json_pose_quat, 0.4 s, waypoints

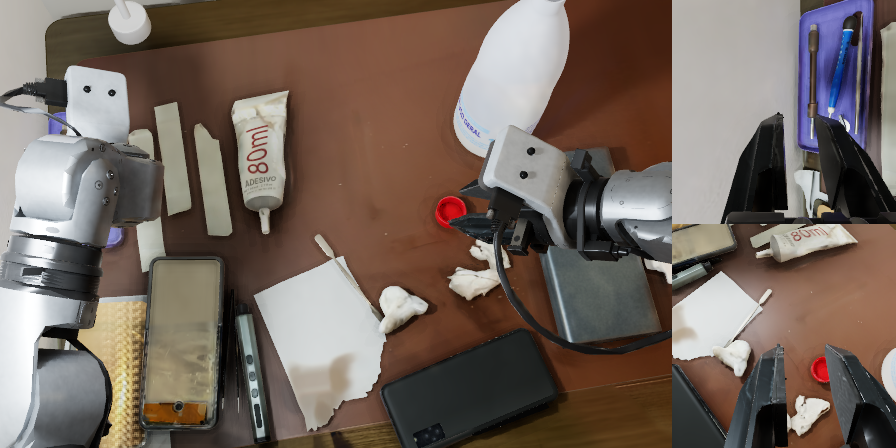R 288 -127 126, 39 63 -67, 85 -53 0, 25. L 406 221 100, 48 45 -75, -5 -84 -54, 20. Camera 105 29 712, 31 -7 -95, -21 -98 0
{"right": {"position": [0.288, -0.127, 0.126], "rotation": [0.198, -0.800, -0.441, -0.356], "gripper": 0.025}, "left": {"position": [0.406, 0.221, 0.100], "rotation": [0.266, -0.931, 0.095, -0.231], "gripper": 0.020}}

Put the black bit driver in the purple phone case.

{"right": {"rotation": [0.199, -0.800, -0.442, -0.355], "gripper": 0.026}, "left": {"position": [0.398, 0.165, 0.091], "rotation": [0.129, -0.949, 0.058, -0.281], "gripper": 0.019}}
